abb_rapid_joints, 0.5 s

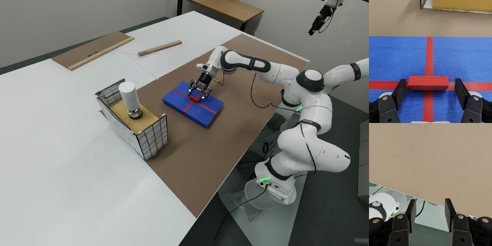R joints -17 -35 -10 -125 -6 90 -45, 311 -571 328, 0 0 -100, 34 -94 0, 40. L joints -76 78 83 -97 -29 105 -89, 609 389 59, -11 76 -64, 99 14 0, 76. Camera 264 981 717, 32 -49 -81, -74 -66 11
T_ROB_R: MoveAbsJ [-16.9,-34.8,-10.4,-124.9,-5.7,89.9,-45.1], vmax, fine, tool0;
T_ROB_R: g_MoveTo 40.1;
T_ROB_L: MoveAbsJ [-76.4,78.4,83.1,-96.5,-28.7,105.1,-88.6], vmax, fine, tool0;
T_ROB_L: g_MoveTo 75.6;

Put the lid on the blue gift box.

T_ROB_L: MoveAbsJ [-76.9,78.4,83.5,-96.7,-28.6,104.5,-88.9], vmax, fine, tool0;
T_ROB_L: g_MoveTo 76.1;
